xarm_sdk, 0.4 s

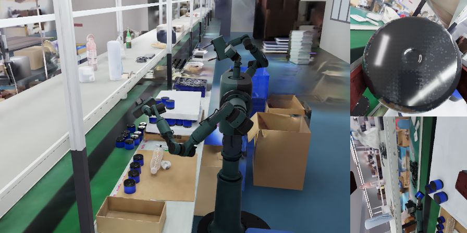R 186 -487 517, 92 0 -40, -40 1 -92, 86. L 570 -103 254, 38 -91 -15, -74 -40 54, 59. Camera 86 1829 897, 13 -93 -34, -99 -14 0
right.set_servo_cartesian([185.7, -487.2, 517.3, -113.7, 0.6, -90.1])
right.set_gripper_position(850)
left.set_servo_cartesian([570.3, -102.6, 254.2, 105.4, -56.0, 10.0])
left.set_gripper_position(582)

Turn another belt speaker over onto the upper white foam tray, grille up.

left.set_servo_cartesian([464.4, -100.3, 361.8, 72.3, -34.8, 27.0])
left.set_gripper_position(434)
